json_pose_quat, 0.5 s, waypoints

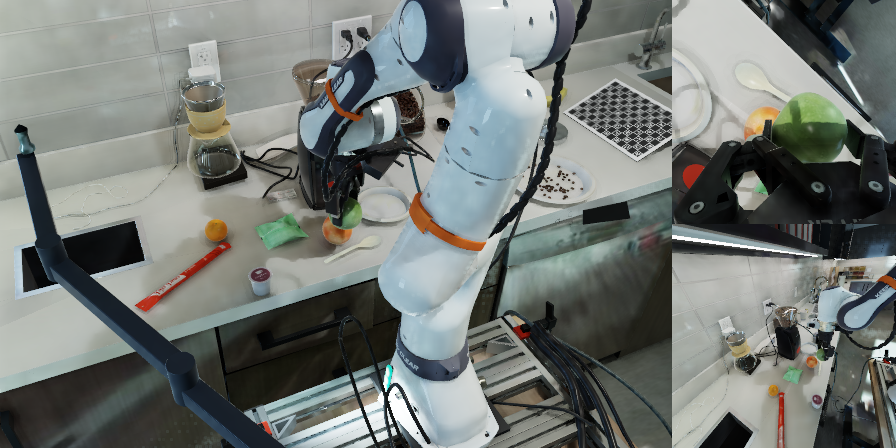R 388 -15 120, -4 3 -100, -64 77 5, 72. Camera -576 432 966, 71 -31 -64, -41 -91 0
{"arm": {"position": [0.388, -0.015, 0.120], "rotation": [0.011, 0.338, -0.941, -0.022], "gripper": 0.072}}

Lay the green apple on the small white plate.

{"arm": {"position": [0.464, -0.134, 0.110], "rotation": [-0.001, 0.344, -0.939, -0.003], "gripper": 0.048}}
